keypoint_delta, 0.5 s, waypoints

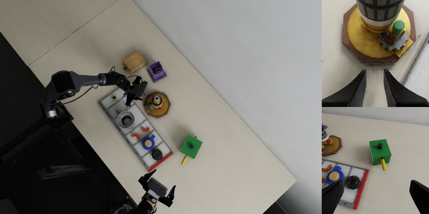R 14 1157 -84, 48 66 58, 78 -1 -63, 99. L -100 1348 332, 47 87 -18, -36 0 -93, 26. Camera 1387, 0 98 20, 100 0 0

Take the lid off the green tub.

R500500500497500503504500497 L513523494502500505498499497
